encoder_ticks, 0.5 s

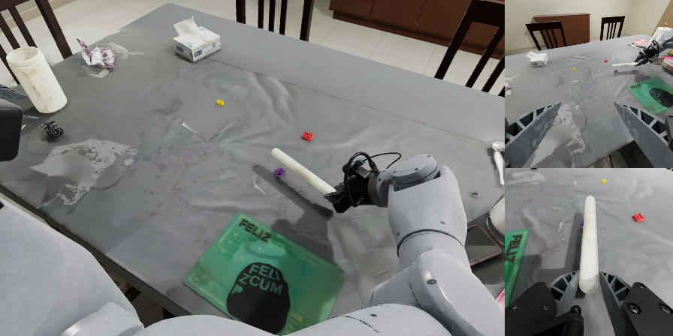R joints 145 58 -156 -40 25 2 60, 549 -161 52, 21 64 -74, 95 -30 0, 26. L joints -1 54 5 -128 -62 23 -44, 254 398 311, 75 -31 -59, -40 -92 -2, 83. Camera 26 -221 714, 58 31 -76, 48 -88 0
3696,2704,269,1589,2336,2075,2731,26,2040,2663,2102,592,1342,2314,1545,83

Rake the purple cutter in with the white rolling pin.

3685,2714,220,1453,2293,2056,2768,0,2040,2663,2102,592,1342,2314,1545,83
